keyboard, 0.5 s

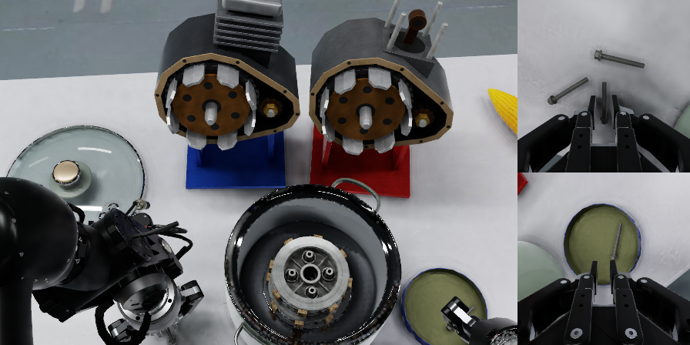R 280 831 194, -4 90 43, 70 34 -63, 17. L -139 887 209, 0 100 0, 87 0 49, 22. Camera 902, 0 89 46, 100 0 0

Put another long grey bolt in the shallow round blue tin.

R> a36 r33 w1 k4 e1 j11 x1 L> x22
